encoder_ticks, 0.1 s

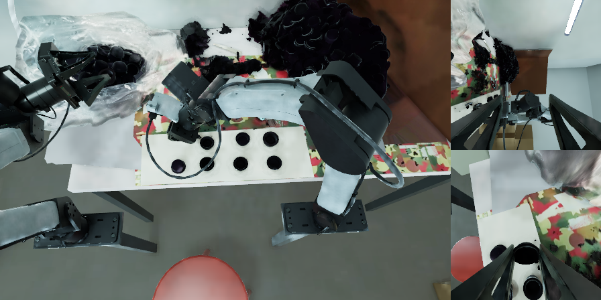R joints 53 105 68 -22 -15 -18, 232 66 78, 10 55 -83, 97 -24 -5, 39. L joints 11 71 26 46 69 -90, 306 206 247, 51 -86 1, -2 0 100, 73. Camera -103 -55 719, 39 -2 -92, -5 -100 0
2651,3239,2818,1796,1880,1839,39,2168,2855,2341,2577,2837,1023,73

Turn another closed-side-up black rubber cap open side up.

2689,3345,2965,1605,1966,1882,35,2172,2857,2354,2537,2849,1025,74
